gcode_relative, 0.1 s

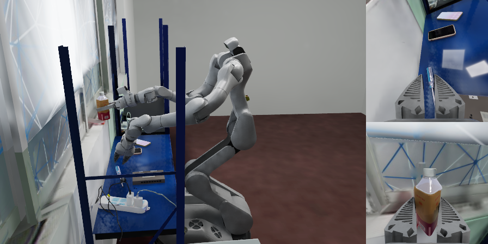R 652 -102 314, 95 -14 -28, -14 -99 0, 79. L 509 190 78, 36 -46 -81, -93 -13 -34, 36. Base. Camera 213 1879 931, -4 -94 -34, -100 4 0

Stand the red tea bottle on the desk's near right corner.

T1 G91 G1 X-2.5 Y-0.5 Z6.7 A-0.1 B0.2 C0.1 S39.6
T2 G91 G1 X0.0 Y0.0 Z0.0 A0.0 B0.0 C0.0 S36.6
